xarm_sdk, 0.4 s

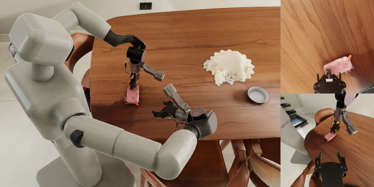R 393 -191 155, -7 82 -57, 100 8 1, 69. L 437 69 37, -2 3 -100, -88 -48 0, 2. Camera -85 -644 1162, 37 46 -81, 78 -62 0
right.set_servo_cartesian([393.2, -190.7, 155.4, 179.5, -55.0, 95.2])
right.set_gripper_position(835)
left.set_servo_cartesian([436.6, 68.7, 37.1, -179.9, 2.3, -61.1])
left.set_gripper_position(30)

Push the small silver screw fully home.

right.set_servo_cartesian([393.0, -191.0, 155.4, 179.5, -55.0, 95.2])
right.set_gripper_position(850)
left.set_servo_cartesian([436.9, 71.5, 37.6, -179.9, -4.0, -61.0])
left.set_gripper_position(0)
